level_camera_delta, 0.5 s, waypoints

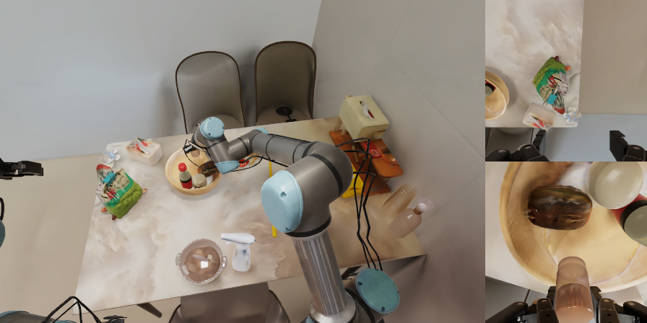R -210 863 772, -37 81 45, -77 0 -63, 41. L -574 568 413, -8 85 52, -99 1 -16, 73. Camera 1020, 0 78 62, 100 0 0

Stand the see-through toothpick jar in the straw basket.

R502542502500500500459 L500500500500500500499
